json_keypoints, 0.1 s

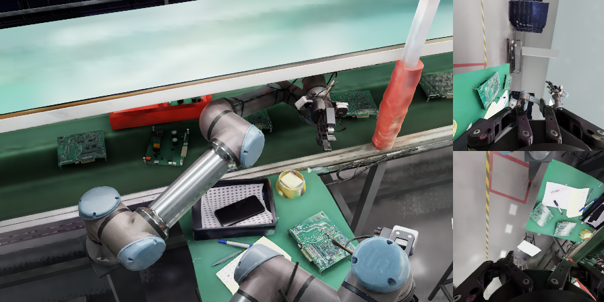R 368 -366 416, 48 3 -88, -1 100 2, 88. L 661 122 235, -52 -86 -2, 7 -7 99, 38. Camera -145 -543 1292, 37 56 -74, 84 -55 0
{"right": {"points": [310.5, -369.0, 521.4, 369.1, -419.6, 415.1, 367.8, -312.0, 417.6]}, "left": {"points": [723.3, 225.1, 237.1, 663.4, 120.4, 263.5, 659.1, 124.5, 205.7]}}

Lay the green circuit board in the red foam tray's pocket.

{"left": {"points": [723.4, 250.2, 240.0, 664.4, 144.8, 265.3, 660.9, 148.9, 207.5]}}
